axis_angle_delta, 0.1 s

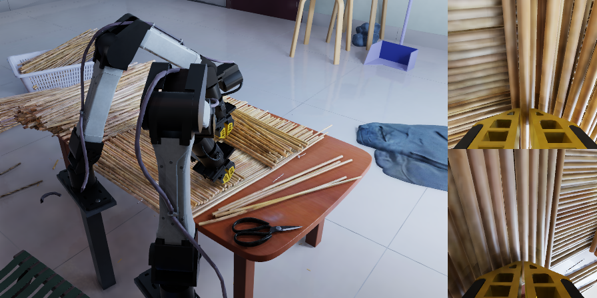R 303 7 28, 51 3 -86, 86 9 51, 0. L 436 190 27, 29 0 -96, 96 3 29, 6. Camera -242 -688 671, 52 67 -53, 79 -61 0

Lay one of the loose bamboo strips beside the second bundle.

right position: -0.9 0.2 -1.1; rotation: 0.00 0.93 0.36 2.7
left position: 0.0 0.0 0.0; gripper: 0.0
